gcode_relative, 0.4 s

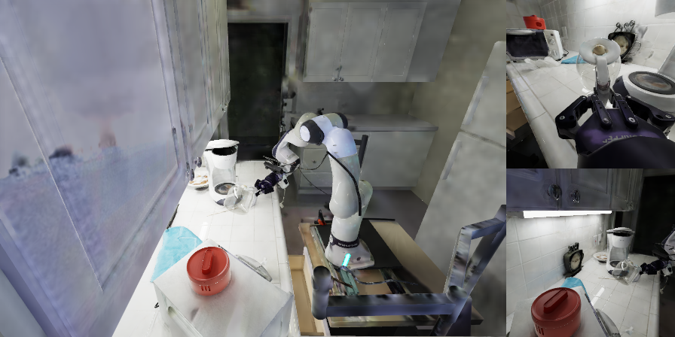R 397 -309 270, 75 61 -27, 63 -78 0, 29. Camera 454 827 999, -3 -89 -45, -100 4 0

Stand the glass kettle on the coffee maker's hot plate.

G91 G1 X4.9 Y16.8 Z13.5 A-5.7 B7.3 C0.0 S0.0
